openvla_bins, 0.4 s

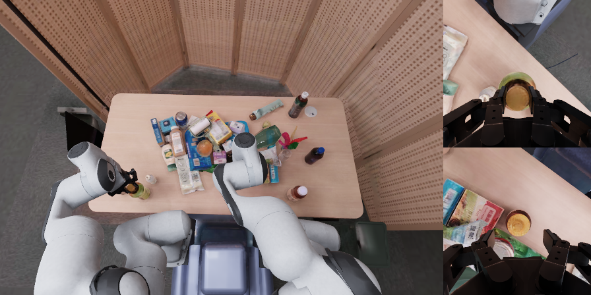R 99 126 1014, 7 46 88, -84 50 -19, 67. L -398 175 970, 16 51 84, -74 63 -24, 29. Camera 1154, 0 -36 -93

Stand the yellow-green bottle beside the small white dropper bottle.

130 141 152 128 128 128 200 128 126 122 128 128 128 170
